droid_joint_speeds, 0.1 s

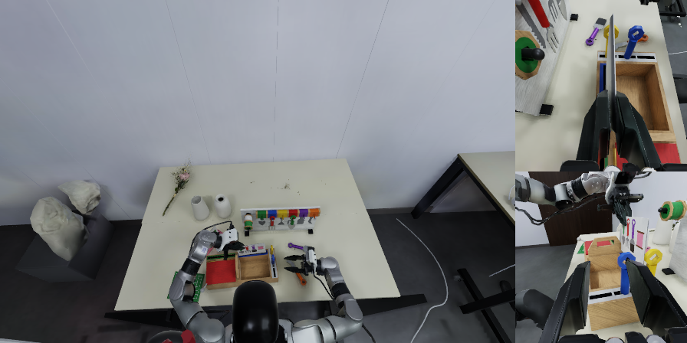R joints -31 -63 31 15 73 -15 78, 253 -117 146, 9 99 7, 99 -9 -7, 31. L joints -76 57 -40 14 -38 31 -72, 325 57 159, 4 -81 -59, -100 -6 2, 4. Camera -54 -19 1076, 65 0 -76, -4 -100 -3

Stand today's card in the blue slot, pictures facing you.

[-0.12, -0.11, 0.09, 0.01, -0.19, 0.06, 0.04, 0.61, 0.00, 0.02, -0.07, -0.05, -0.01, 0.00, 0.09, 1.00]
